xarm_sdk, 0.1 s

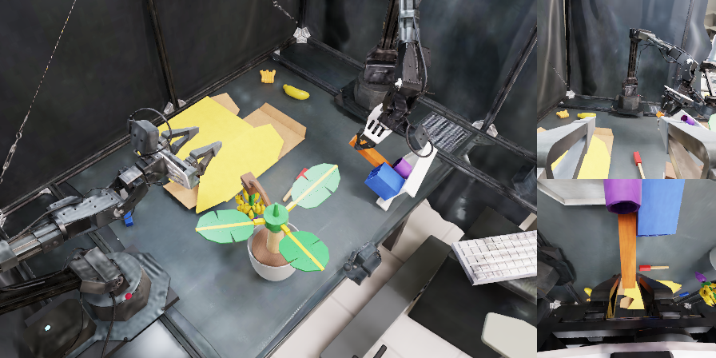R -141 -186 136, 29 9 -95, -21 98 3, 26. L 12 176 305, 4 -100 1, -99 -3 10, 63. Camera -510 512 918, 45 -44 -78, -71 -71 0
right.set_servo_cartesian([-140.6, -186.2, 135.9, 178.0, 17.8, -168.5])
right.set_gripper_position(354)
left.set_servo_cartesian([12.3, 176.2, 304.8, 82.1, -84.4, 9.9])
left.set_gripper_position(850)

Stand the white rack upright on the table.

right.set_servo_cartesian([-157.2, -177.8, 160.5, 176.7, 27.6, -163.7])
right.set_gripper_position(0)
left.set_servo_cartesian([12.2, 176.2, 305.0, 81.5, -84.4, 10.5])
